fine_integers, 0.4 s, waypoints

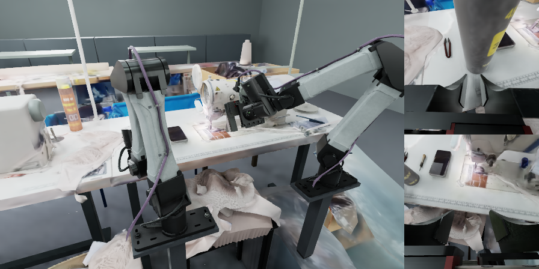R 275 -69 125, 87 12 -49, 15 -99 2, 86. L 346 258 37, 93 -27 -23, -28 -96 1, 30. Camera -394 322 480, 83 -31 -46, -35 -94 0
27541,-6904,12473,-26502,-2119,-15589,8619,34624,25831,3715,23125,-3206,18253,2997

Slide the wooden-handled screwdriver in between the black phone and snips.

27532,-6893,12484,-26504,-2132,-15575,8699,32041,25701,3234,23268,-3544,17559,3038
